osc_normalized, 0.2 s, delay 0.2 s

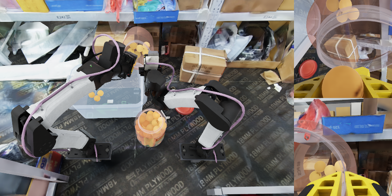R 362 -18 426, 100 3 9, 3 -100 -1, 4. L 320 58 432, 72 -40 -57, 46 -34 82, 37. Camera -197 -12 1011, 50 1 -86, 1 -100 0

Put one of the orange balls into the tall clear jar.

[0.000, 0.000, 0.000, 0.000, 0.000, 0.000, 1.00, 0.009, -0.001, -0.001, 0.004, 0.002, -0.001, 0.24]
